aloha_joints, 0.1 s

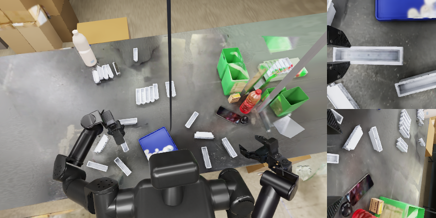R joints 34 -9 -60 -139 -5 41 74, 272 -446 236, 76 29 -58, 38 -92 3, 103. L joints -38 51 -39 -90 -31 -44 -92, 413 289 104, 0 1 -100, -39 92 1, 25. Camera -26 19 1268, 46 -2 -89, -9 -100 -2
[-0.668, 0.888, -0.683, -1.568, -0.547, -0.759, -1.598, 0.25, 0.585, -0.149, -1.042, -2.430, -0.084, 0.713, 1.289, 1.00]

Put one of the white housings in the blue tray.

[-0.684, 0.822, -0.754, -1.710, -0.546, -0.568, -1.664, 0.00, 0.585, -0.149, -1.042, -2.430, -0.084, 0.713, 1.289, 1.00]
